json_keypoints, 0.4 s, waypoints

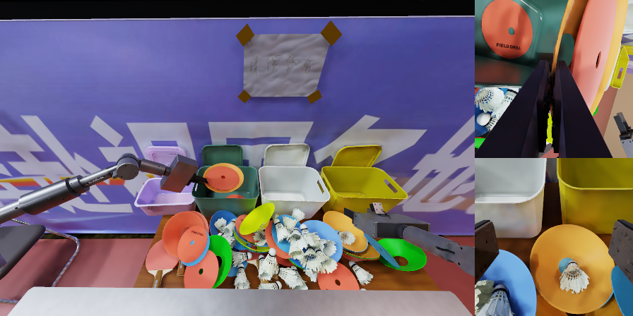R 434 -443 267, 78 0 -63, -1 -100 -2, 78. L 578 152 280, 30 -72 -63, 21 -59 78, 2. Base. Camera 78 0 793, 79 1 -61, 1 -100 -1
{"right": {"points": [340.7, -442.7, 342.7, 434.8, -393.7, 268.3, 433.4, -491.6, 266.6]}, "left": {"points": [541.8, 237.8, 355.9, 580.5, 145.5, 288.9, 575.9, 158.3, 272.1]}, "base": [0.0, 0.0, 0.000]}

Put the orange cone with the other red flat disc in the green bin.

{"right": {"points": [340.9, -442.3, 342.9, 435.0, -393.4, 268.4, 433.6, -491.4, 266.8]}, "left": {"points": [647.1, 161.0, 342.0, 654.5, 93.1, 242.8, 652.7, 110.4, 232.9]}, "base": [0.1, 0.0, -0.005]}
